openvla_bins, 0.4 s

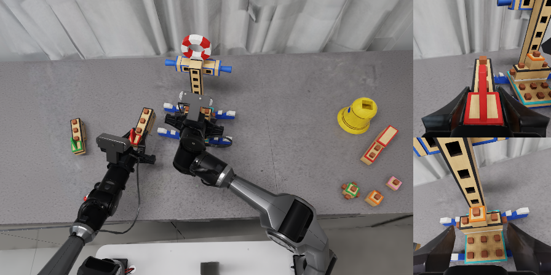R -28 -66 834, 8 -46 88, 97 22 3, 69. L -196 -13 844, 26 -73 63, 96 23 -13, 31. Camera 888, -2 -42 -91

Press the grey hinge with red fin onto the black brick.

130 145 123 111 105 143 126 136 148 109 119 109 151 0
